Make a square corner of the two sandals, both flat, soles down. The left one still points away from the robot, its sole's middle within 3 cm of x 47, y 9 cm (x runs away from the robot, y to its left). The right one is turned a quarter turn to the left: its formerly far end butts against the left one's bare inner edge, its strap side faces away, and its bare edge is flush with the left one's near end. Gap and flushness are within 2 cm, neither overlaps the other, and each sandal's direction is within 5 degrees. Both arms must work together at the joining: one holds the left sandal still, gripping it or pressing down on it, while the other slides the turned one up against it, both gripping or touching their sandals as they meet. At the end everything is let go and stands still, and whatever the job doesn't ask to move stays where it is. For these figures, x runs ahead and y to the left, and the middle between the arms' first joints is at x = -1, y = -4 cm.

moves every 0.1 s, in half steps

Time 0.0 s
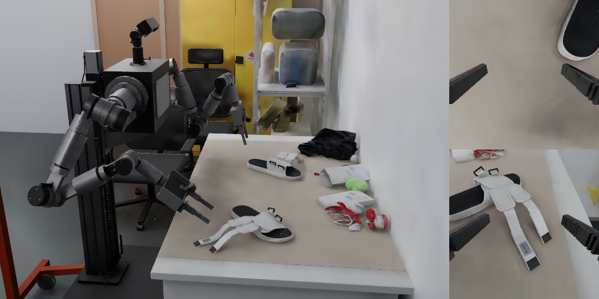C520 R490687594580559492491498400092e364669591 L528691791527596497488501401092e471673806

R505500510501506506500 L501502494500502500500
R512494515499512510500 L505500491500506500500
R513488513499510506500 L505500493
R515490510501510506500 L505500491502506498500
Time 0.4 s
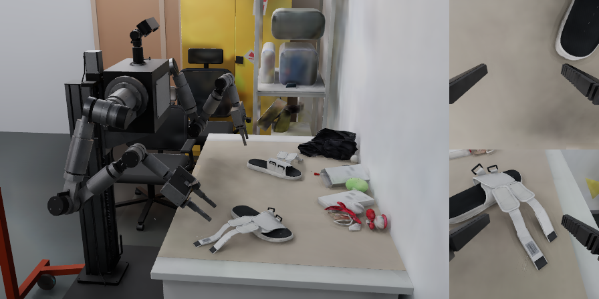C520 R492687597575565487485498401092e379679599 L528691789527596496486500401092e471673805

R514496515501514510500 L505500489502506498500
R518494518501514510500 L505500491500506498500
R518494518501514510500 L507500489500506498500
R511494509501508506500 L505500493
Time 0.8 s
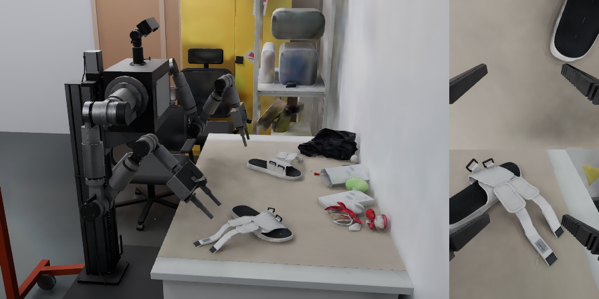C520 R495687602568571482476498403092e398685611 L529691787528596495483500401092e471674805

R511494511501508506500 L505500491502506500500
R512498515501512508500 L507500487502508500500
R516498518503512508500 L506500485500506500500
R514498517503512508500 L506502485500506498500
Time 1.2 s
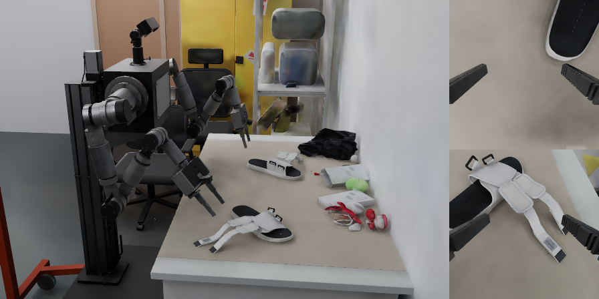C520 R497687606562575479470498405092e409685618 L529692785527596494480500402092e471674804

R514498515503512508500 L507500487500508498500
R514500515503510508500 L507500487500508500500
R514500515503510508500 L506502485502506500500
R514502515503512508500 L506502485502506498500
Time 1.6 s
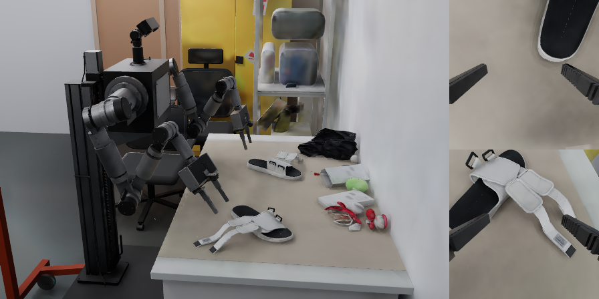C520 R500688611555580477463498407092e420684625 L530693781527596492474500403092e471674803

R514502517503512508500 L508500485500508498500
R514502517503512508500 L508502485500508500500
R509500507500508504500 L505500491
R509500507502508504500 L505500491502504498500
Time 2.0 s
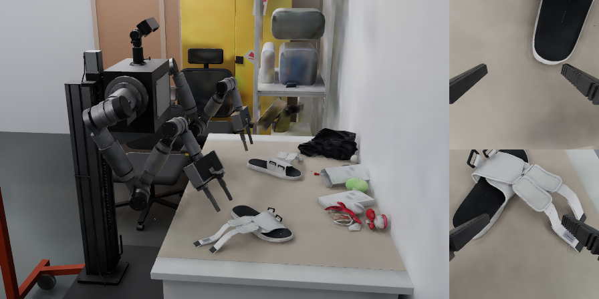C520 R502689616548584475456498410092e428681631 L531694778527596491470499404092e471673803

R511504513505510506500 L507500487502506498500
R514504515505512508500 L506502485500506500500
R514504517505512508500 L506502485500506500500
R514504517503510508500 L508502485500508498500
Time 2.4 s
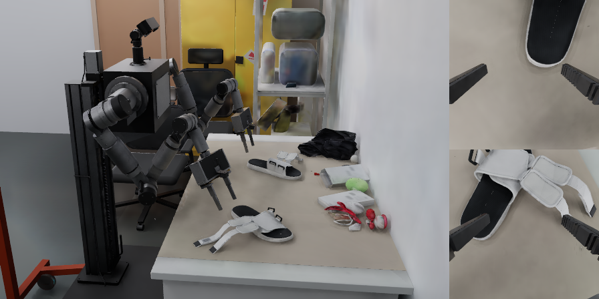C520 R505690620540588474449498414092e433678636 L532695775527596490467499406092e472673802

R509504509503508506500 L507500489500506498500
R511504509504508504500 L505500489502504498500
R513506513505510506500 L507502487502506498500
R514506517505512508500 L506502485500508500500
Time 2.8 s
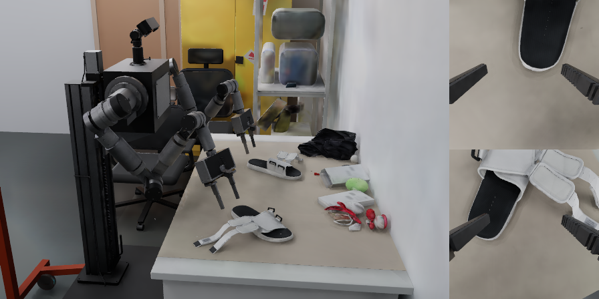C520 R507691624536590475445498416092e437675639 L533695772527596489463499407092e472673801

R514506517505512508500 L506502485500508500500
R514506517505512508500 L508502485500506498500
R509504507502508504500 L505500491
R509506509504508504500 L505502491502506500500
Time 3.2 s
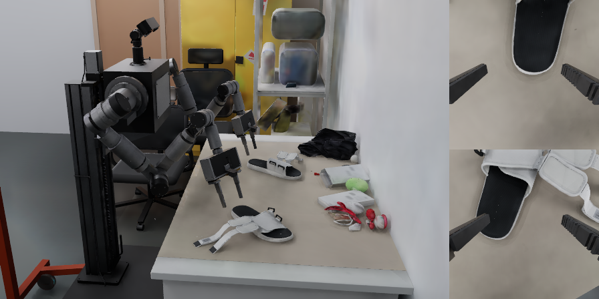C520 R509692629528593476439498421092e442671643 L533696769527596487460499409092e472673801

R511508513507512505500 L507502487502508500500
R514508515507512505500 L507502487500506498500
R514508515507510505500 L507502489500506498500
R511508513507510505500 L505502489
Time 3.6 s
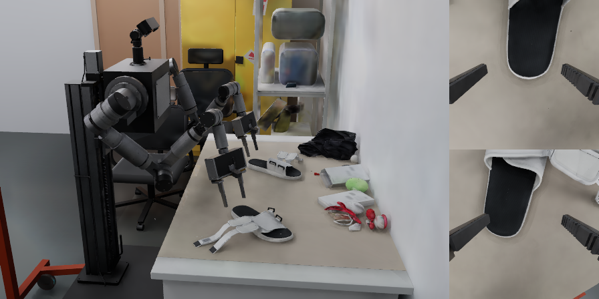C520 R511694633522595479433499426092e445668646 L534697766526595486456499410092e473673800

R509506507504508504500 L505500493502504500500
R509506505502506504500 L506500495
R509506507504508504500 L504502496500504498500
R509506505504508504500 L504502496
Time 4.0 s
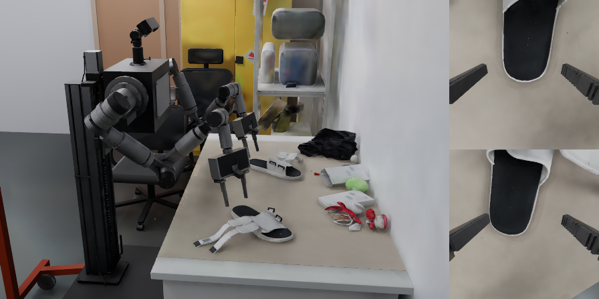C520 R513696636517597481429499429092e447665647 L535698764527595485454499411092e473673800

R509506505504508504500 L506500495502504500500
R508506503504508504500 L504500498
R508506503504506502500 L504498498500504498500
R506504501502506502500 L504498498
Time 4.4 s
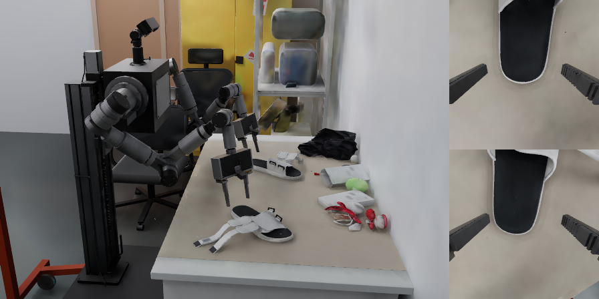C520 R514697638514598483426499433092e450663648 L535698763526595485452499412092e473673800

R506504499502506502500e513500487 L504500498
R506504501502504502500e512500485 L504500498
R506504499502504502500 L504500500
R504502496 L504498500
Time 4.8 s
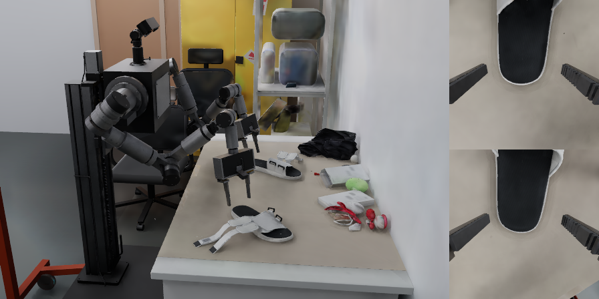C520 R515697640512598485424499434092e451663647 L535698762526595484452499412092e473673800

R504502496 L504498500502504500500
R504504498502504502500
R504504498 L502500500
R504504498502504500500
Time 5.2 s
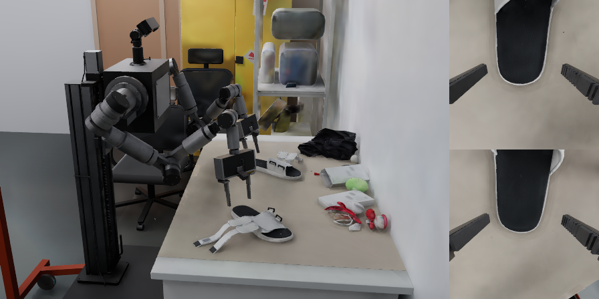C520 R515698640511598486423499436092e452662647 L535699762525595484451499413092e473673799

R504504498 L502500500
R504502498502504500500 L504500500
R504502498e509500487 L504500498500504498500
R504504498502504502500e509502487
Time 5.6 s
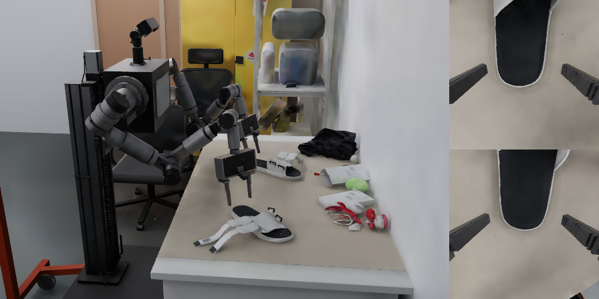C520 R516698642510599488422500437092e453662647 L536699761526595484450499413092e473673799

R504504496
R504502496 L502500500
R506504497502504500500
R506504497 L502500498
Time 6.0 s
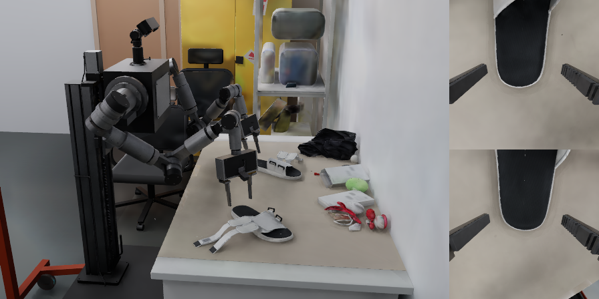C520 R516699642509599488421500439092e454662646 L536699761526595484450499414092e473673800

R504502496502504502500
R504502496 L502502498
R503502494
R501502494
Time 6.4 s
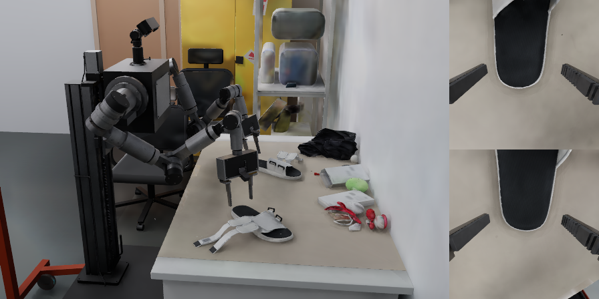C520 R517699642508599489420499439092e454661646 L536699761526595484449499414092e473673800

R501502494
R503500494
R502500496
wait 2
R502506498 L506510501500504500500
R505512493 L512520501
R505516491500502500500 L514522503500504500500
R503514494 L510518503
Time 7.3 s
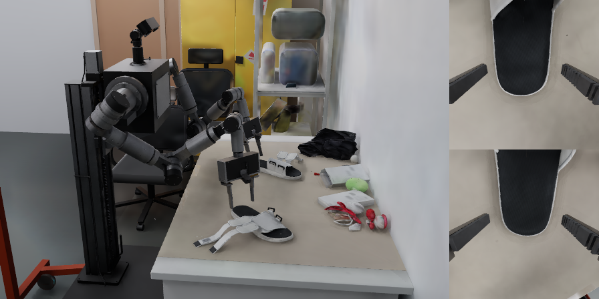C520 R518701641508599489420500440092e454662646 L539703761526595483446500416092e473673801

R506514495 L508518499
R506514495 L508522497
R503514494 L508520497
R503514494500502500500 L508518497
